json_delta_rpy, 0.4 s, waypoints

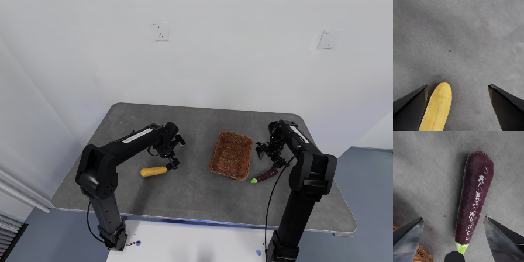R 373 -320 87, -7 -2 -100, -77 -63 7, 63. L 324 150 97, 9 -13 -99, -81 -58 0, 67. Camera -111 9 799, 68 4 -73, 9 -100 3

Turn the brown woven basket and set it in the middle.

{"right": {"position": {"x": 67.9, "y": 29.4, "z": 26.4}, "rotation": {"roll": 10.7, "pitch": -13.9, "yaw": 24.8}, "grip": 0.81}, "left": {"position": {"x": 30.5, "y": -116.9, "z": 11.0}, "rotation": {"roll": -17.7, "pitch": 2.2, "yaw": 33.0}}}
